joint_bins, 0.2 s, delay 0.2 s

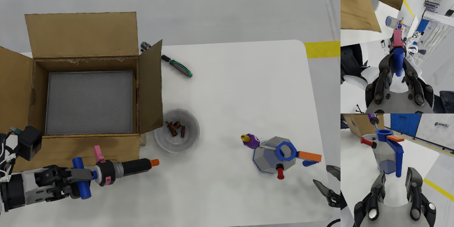R joints -78 -26 53 -64 -61 -24 -64, 321 -406 103, 75 65 -12, 66 -75 8, 50. L joints -13 -2 -2 -118 -72 19 -48, 340 175 361, 16 -88 -45, 34 -38 86, 19. Camera 302 16 970, 24 -2 -97, -6 -100 0

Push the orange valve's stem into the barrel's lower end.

133 125 128 127 128 128 135 99 128 128 128 128 128 128 128 0
